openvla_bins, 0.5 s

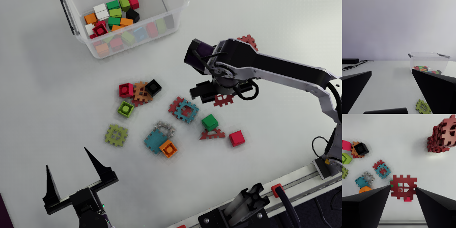R 125 -46 1320, 0 27 96, 95 -30 8, 52. L -229 105 1202, -45 -84 31, 89 -43 14, 88. Camera 1381, 0 -27 -96

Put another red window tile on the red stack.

154 76 140 129 127 127 99 128 128 128 128 128 128 255
